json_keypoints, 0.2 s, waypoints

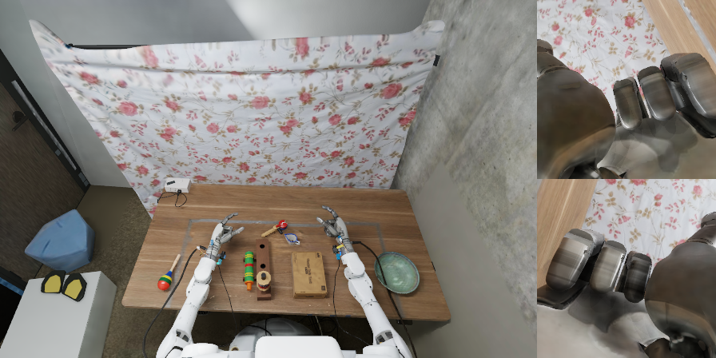R 667 -183 210, 44 89 10, -84 37 39, 95, tips -72 -111 233, -72 -223 232, -29 -144 135, -8 -146 131, 11 -151 124. L 641 190 177, 33 -94 -2, 90 32 -31, 92, tips -80 115 222, -85 226 220, -32 151 125, -12 153 123, 9 160 116. Camera -103 62 1332, 67 0 -75, 0 -100 0
{"right": {"points": [614.1, -290.6, 198.0, 715.4, -204.9, 187.9, 618.3, -162.1, 232.3], "thumb": [-72.3, -110.7, 233.3], "index": [-71.8, -223.1, 232.1], "middle": [-29.0, -143.7, 134.5], "ring": [-7.6, -146.0, 130.7], "little": [11.2, -151.4, 124.0]}, "left": {"points": [601.8, 303.4, 179.1, 691.7, 207.9, 159.7, 591.0, 172.2, 194.9], "thumb": [-80.4, 115.2, 222.1], "index": [-85.4, 225.9, 220.2], "middle": [-31.8, 150.9, 125.4], "ring": [-11.9, 153.3, 122.9], "little": [8.8, 160.2, 115.8]}}

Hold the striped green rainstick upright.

{"left": {"points": [595.5, 303.1, 191.7, 682.3, 206.4, 170.0, 581.0, 172.2, 189.4], "thumb": [-79.9, 116.9, 222.6], "index": [-84.6, 224.1, 220.8]}}
